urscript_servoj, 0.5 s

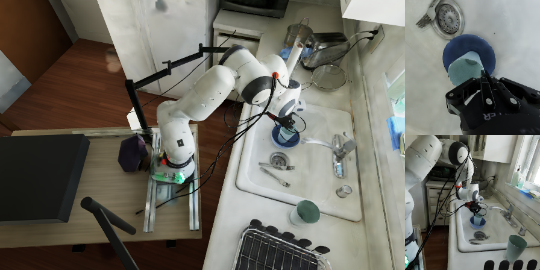R joints 16 40 6 -112 -23 161 6, 596 259 -60, 19 2 -98, -60 80 -10, 3. Camera 87 -469 981, 2 54 -84, 100 -4 0
servoj([0.2829, 0.6987, 0.1106, -1.9492, -0.4012, 2.8139, 0.1003])
rq_move(245)

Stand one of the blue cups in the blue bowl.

servoj([0.2856, 0.6995, 0.1070, -1.9492, -0.4055, 2.8174, 0.1052])
rq_move(152)
